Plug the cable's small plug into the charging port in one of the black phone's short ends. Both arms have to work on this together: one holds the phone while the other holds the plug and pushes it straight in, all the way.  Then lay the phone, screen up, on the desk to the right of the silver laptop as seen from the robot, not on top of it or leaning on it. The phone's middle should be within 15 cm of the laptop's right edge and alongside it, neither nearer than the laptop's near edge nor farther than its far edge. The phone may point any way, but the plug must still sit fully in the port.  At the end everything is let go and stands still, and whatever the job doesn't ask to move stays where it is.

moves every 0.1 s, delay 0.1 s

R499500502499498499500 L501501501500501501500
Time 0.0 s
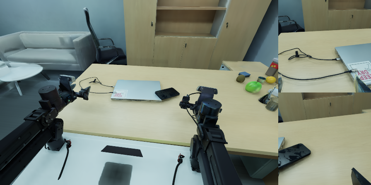C536 R569596374521512597597509478088 L422593394528505596596497472088

R498501504499496498500 L502501502499503501500
R496500508498492495500 L503501504499505502493
R494499511498488492500 L504499504500506502493
R492498514497484489500 L506497505501508503492
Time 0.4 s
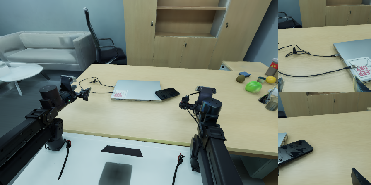C536 R568598375515516598599506484088 L422595395531510594595497469084

R491495516498481488500 L506497507501509503495
R490494517498480487500 L507497508501511504494
R490494517498480487500 L508495509502513505500
R490496516498480487500 L510495509502514505494
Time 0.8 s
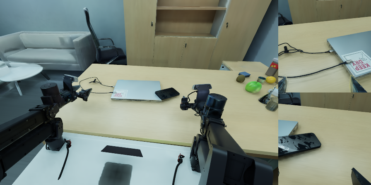C536 R565600381496523597600494506088 L424598397541515590591499458076

R490498516498480487500 L510496509502514506495
R490499516497480487500 L509498510501513506493
R491499516497481487500 L508499510501513506495
R491502515495481487500 L508500510500513506494
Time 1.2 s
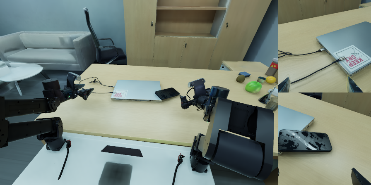C536 R562600387476530592593481531088 L427599401555520581583502444068

R491505513494481488500 L509501509500514505500
R491506513494481488500 L509502509500514505494
R490507512494480489500 L508504508499514505500
R489506512494480489500 L508504508499514506494
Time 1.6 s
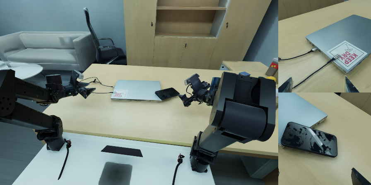C536 R560601393461541583580471552088 L430600405566526571572505431061

R489506512494480489500 L508505507498514506495
R489506511494480489500 L509506507498514505493
R489507511494480489500 L509506507497514505500
R489506510494480489500 L509506506497514505494
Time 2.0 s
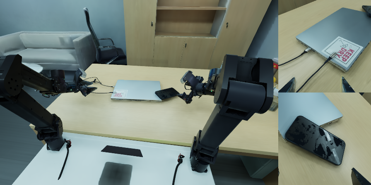C536 R557603399450553569561465571088 L432602409574532559560507420053

R490507510493480489500 L509506506497514505500
R492507510493481489500 L509507505497514505494
R492508509492481489500 L509506505497514504500
R491507509492481489500 L509506504497515504494
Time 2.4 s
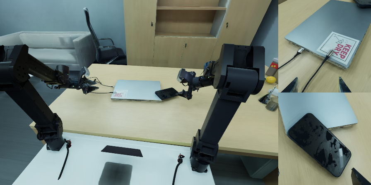C536 R554604405443565551536464586088 L435605413580540545546507412046

R491507508492481489500 L509506504497515504500
R492507507492481489500 L509506503497514504494
R493507507492481489500 L510505503497514503495
R492507507492481489500 L509505504496514503494
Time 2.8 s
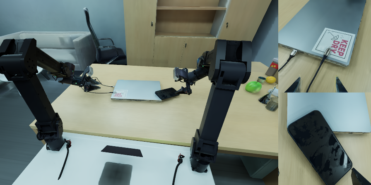C536 R552606411444576533510467594088 L437608416583547530531506405039

R492506507492481489500 L508505504496514504500
R493506506492481489500 L508505503496514504494
R493506506491481489500 L508506502496514504500
R494505504491483490500 L506505501496512504500
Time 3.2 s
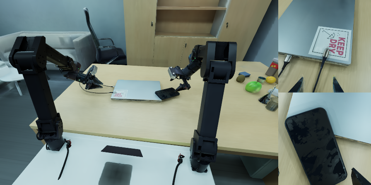C536 R549608417450585514483474595088 L440610420584552514514503401032

R494504502492485491500 L505504500497509503500
R496503499493488493500 L504502499497507502500
R497502498494489494500 L503501499498506501500
R497502498494491495500 L502501498498505501500
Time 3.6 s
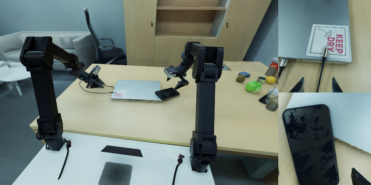C536 R548610421458591501464482592088 L442612422583555503503501400031

R497501499494491495500 L502501498498504501500
R498501497494493496500 L503500498498503501500
R498501495495494497500 L503500499498503501500
R498500495495494497500 L502500499497504501500
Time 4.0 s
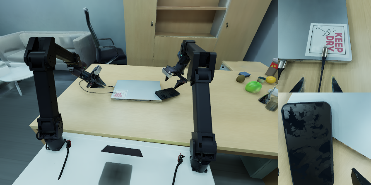C536 R547611423464593495455488588088 L442612422582557499499500400031

R498500495496496498500 L501500498497503501500
R499500493496498499500 L501499496
R500499493497499499500 L501498496
R500498494 L501498497
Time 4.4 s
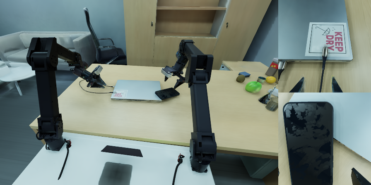C536 R547611423466594492451490587088 L443613423581558496496499400031

R500499494 L501498497
R499499494 L501498497
R499499496 L501499498
R500499498
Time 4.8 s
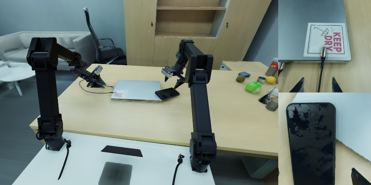C536 R547611422467594490451491587088 L443613422581558495496498400031

hold
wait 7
R500500498
R498503497498500502500 L504502500500501499500
R497506496497499504500 L507505499
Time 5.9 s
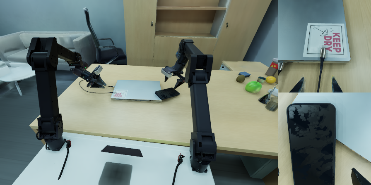C536 R547611422467594490450491586088 L443612422582558495495498400031

R494514493496499509500 L515511498500503500495
R491517492496498511500 L519515499500504500500
R494512498499499509500 L516514500500504500500
R494508505503499507500 L512513500500503500500
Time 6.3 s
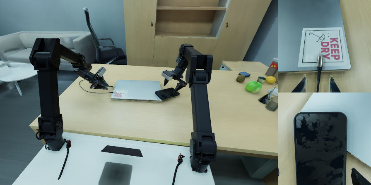C536 R545616418460590482450495586088 L449615421582557491491499400027

R494508505502499506500 L510511500
R495509505502499506500 L509511500500502501500
R496507505502499505500 L509509500
R496507505502500504500 L507509501
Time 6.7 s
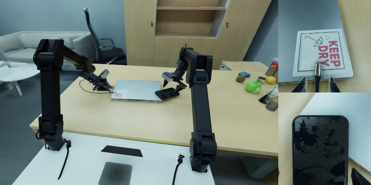C536 R544619417454587480449493586088 L453618420581557489487499401027

R497505505503500503500 L504507502500501501500
R497505506503500503500 L504508501
R498504506503500503500 L505508500
R497504506503500503500 L506508501500501501500
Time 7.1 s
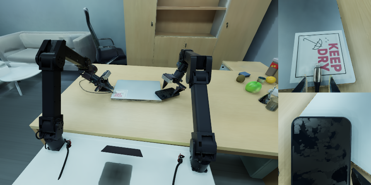C536 R543621417453585479448492585088 L455620420581557488486499401027

R498504506503501502500 L503507501
R498503506503501502500 L500505502
R498501507503501502500 L499503502
R498499507503500502500 L499504502
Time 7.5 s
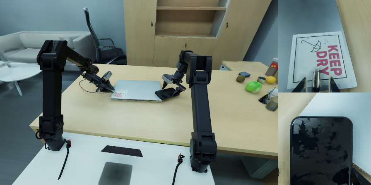C536 R543622417452585479448492585088 L456621420581557487485499401027

R498500506503500501500 L499504502
R498500505503501501500 L499504502
R499500505 L499503502
R499497504 L499502501
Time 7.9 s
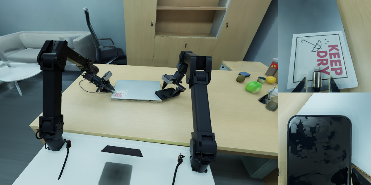C536 R543623417451585480448491585088 L456621420581557487485499401027

R500497502
R500498501
hold
hold
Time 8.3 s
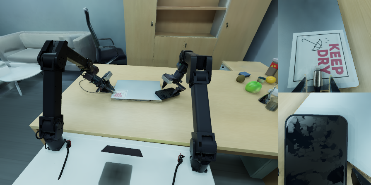C536 R542622418450585481449489585088 L456622420581558487485499401027

R500501500 L500501500500500500495
R500502501 L501502500500500500495
R500504501 L502504500
R499506501 L502506500
R499508500 L502506499
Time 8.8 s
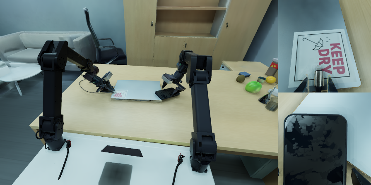C536 R542622419450585482449488585088 L456622421581558487485499401022

R499509500 L502506499
R499508500 L501504499
R500506501 L501504499
R500504500 L500504498
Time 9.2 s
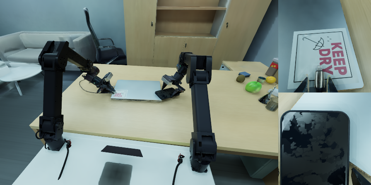C536 R542625419450585482449488585088 L457623421581557488485499401022

R500503500 L500504498
R500503500 L500504498
R500503499 L500504498
R500503499 L500504498
R500502500 L499504498
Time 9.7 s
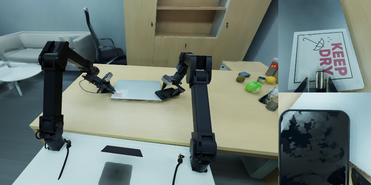C536 R542625419450585482449488585088 L457623421582557488485500401022

L499504498
L499504498
L499504499
L499503499
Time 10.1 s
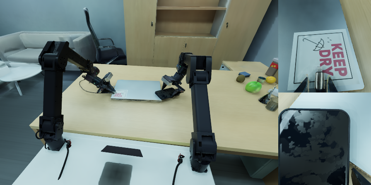C536 R542625419450585482449488585088 L457623421582556488485500401022

L499503499
L499503499
L499503499
L499503499
L499503499
L499503499
L499503499
L499503499
R500500500500501500460 L499503499499501501478
R500500500500501500460 L499503499500501501478
R500501500500501500460 L498503498499500502490
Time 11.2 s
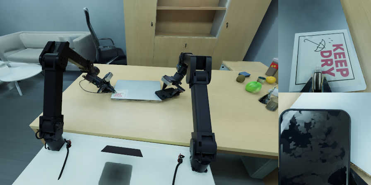C536 R542625419450585482449489586081 L458623421582556488485500401010

R500500500500500500460 L498503498499500502491
R500500500500500500460 L497503498499500502491
L497503498499500502491
R500498500 L498499498
R500496500 L499496498
R500492500 L504488497499499502491
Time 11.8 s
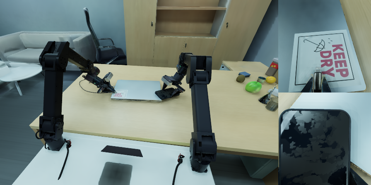C536 R543625419450585482450489586081 L458623421582556487485500401010

R500487500 L509481496499497501491
R500483499499502498490 L521473496500494499491
R500483499499503497490 L531466498501491496491
R499487499499503497490 L526468503503493494491
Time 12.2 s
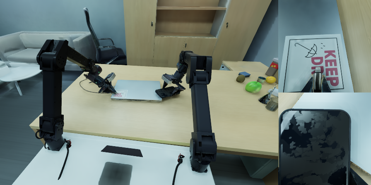C536 R543623419451586482451490587081 L461622417577563488489495401009

R499485500499504496490 L528471503503492493491
R500484501499505494490 L532473501502490494491
R500484500499505494490 L537469500503491493491
R500485500499505494490 L539469500503490493491
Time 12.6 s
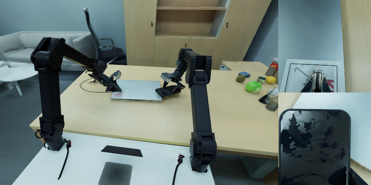C536 R543620419456588483455495589081 L471617415577564497499496400009

R500485500499506494490 L539473499502489494491
R500486500499505494490 L537474500502491494491
R500488500500504496490 L538477499502492493491
R500490500500503497490 L540481498502491493491
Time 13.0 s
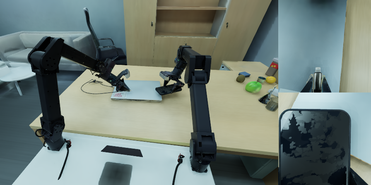C536 R544618420461591483461500592081 L484614413575566507512497401010

R501491500500502498490 L538481497502492493491
R500491500 L539482497503492493491
R499493499 L541485498502492494491
R499496499 L540487497502493494491
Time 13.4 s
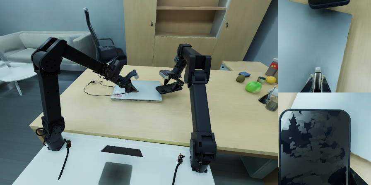C536 R544616420463591484463501593081 L496615411573567518525499403010

R499496499 L540487498502494493491
R499496499 L538485501502495493491
R500496500 L535484501502496493491
R500497500 L525483502501498493491
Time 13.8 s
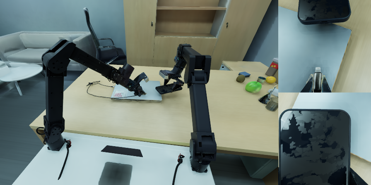C536 R544616420463591484463502593081 L508617409569568525534500406010

R500498500 L522483504501499492491
L522483505501500492491
L523483503501501492491
L521481502502502493491
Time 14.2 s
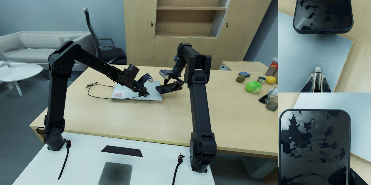C536 R544615420463591484463502593081 L513618409568568529539500408010

L518481503502502493491
L517482504501503493491
L516483504500503493491
L516483503500503493491
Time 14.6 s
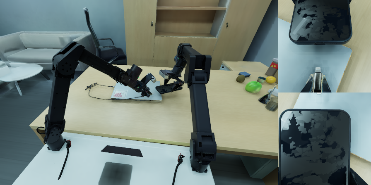C536 R544615420463591484463501593081 L516618410567568530540501408010

L514483502501503493491
L512482501501503493491
L512481502501503493491
L511481502501504493491
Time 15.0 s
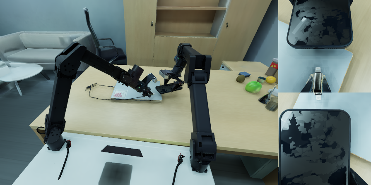C536 R544615420463591484463501593081 L518619410567568530540501408010

L510482501501504493491
L509482500500504493491
L509482500500504493491
L508484501501503494491
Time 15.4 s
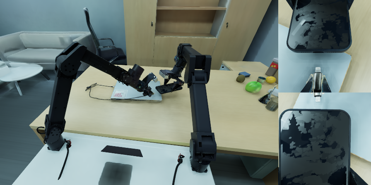C536 R544615420463591484463501593081 L519618411569567529539500408010

L505488501501501496491
L503491501501501497491
L502495501
L501498500
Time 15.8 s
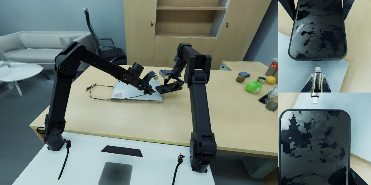C536 R544615420463591484463501593081 L521615411572563528537499407010

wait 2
L501499500
L501499501
L503499501
L504500501
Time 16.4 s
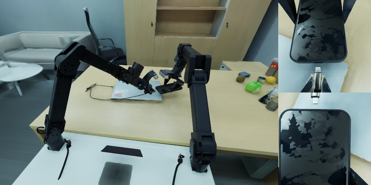C536 R544615420463591484463501593081 L521614411573562529537499407010

L504503501
L504507500
L504508500
L505507501
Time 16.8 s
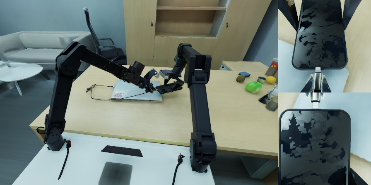C536 R544615420463592484463501593081 L523612412573562529537500407010

L505506501
R497499499 L505505501
R496499499 L504504501
R496498499 L504503501
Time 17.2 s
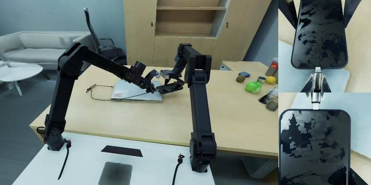C536 R545616420465592485463501593081 L524613413572563528537499407010

R495498499 L504502500
R495499498 L503502500
R495499497 L503503500
R495499497 L503503500
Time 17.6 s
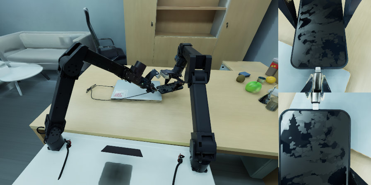C536 R545615421465593485463501593081 L524613413572563528537499407010

R495499497 L503502499
R495499496 L502502499
R495499496 L502501499
R494499496 L502501499
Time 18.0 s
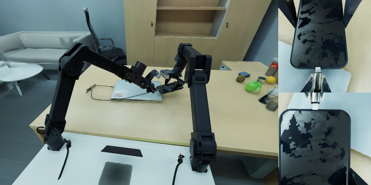C536 R545616421465593486463500593081 L524614413572563529538499407010

R495498495498500502490 L502501498
R495498495 L502500498
R495498495 L502500498
R495496496 L502499499
R495496497 L502498499
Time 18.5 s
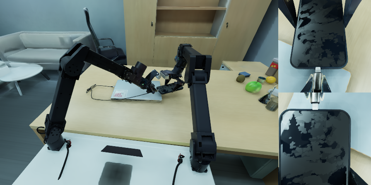C536 R545616421465593485463501593081 L524615413572564528537499407010

R495496497 L502498499
R495496496 L502498499
R495496496 L502498499
R495496496 L502499499
R495496496 L501499499
R495497496 L500498498
R495497496 L498499497
R495497496 L496499497
R496497496 L494499496
R497497496 L493499495
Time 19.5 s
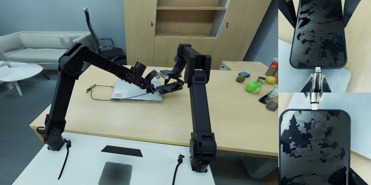C536 R544616421465592486463500593081 L524614413572563529538500407010

R499497496 L494500496
R502498496 L494502495
R503499496 L493502495
R503499497 L493503495
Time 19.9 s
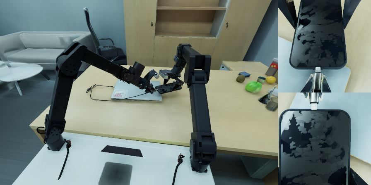C536 R543616421462591485463500593081 L522613412573562530538500408010

R504500497 L494504495
R505501498 L494505496
R505501498 L495505496498501502491
R505501498 L495506496498501502491
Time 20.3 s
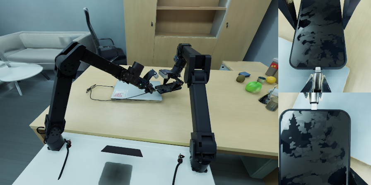C536 R543615420462591485463500593081 L522613412573561530538500407010

R505501499 L495506496498501502491
R505501499 L495505496498500502491
R505501499 L495505497498500503491
R505502500 L495506498498500503491
R505502500 L495506498499500503491
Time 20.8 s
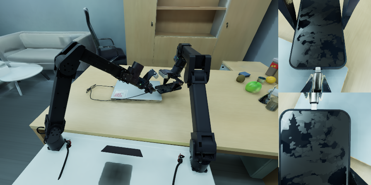C536 R542615420462591484463501593081 L522613411574561529537499407010

R505502501 L496506499
R505501502 L496505500
R505501502 L496505500
R504501502 L497504500
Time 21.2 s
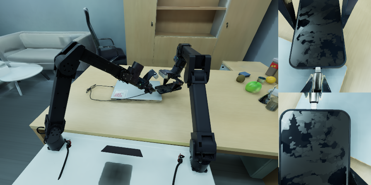C536 R542615419462591484463501593081 L521614411573563528537499407010

R504503501 L502496504
R504504502 L505490506503500496491
R504504502 L505491505502500496491
R504503502 L504493503501500497491
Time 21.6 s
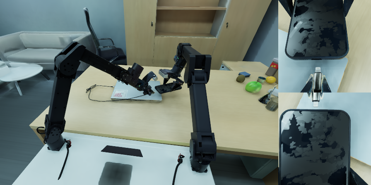C536 R543614419462591484463501593081 L520616411571565528537499407010

R503503503 L503495501
R501502503 L502498500
R500502503
R501502503
